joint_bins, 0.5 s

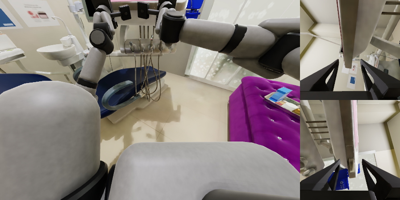R joints -81 27 -57 -110 -15 70 -2, 624 -4 1036, 98 1 18, -18 -5 98, 59. L joints -32 32 -1 -122 -58 28 -36, 669 257 1031, 97 9 21, 21 -5 -98, 59. Torso joints 280. Base. Camera 65 59 1017, 70 -1 -72, -1 -100 0

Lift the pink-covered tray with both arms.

120 118 120 141 124 128 125 171 126 137 131 134 128 119 128 171 128 128 128 128
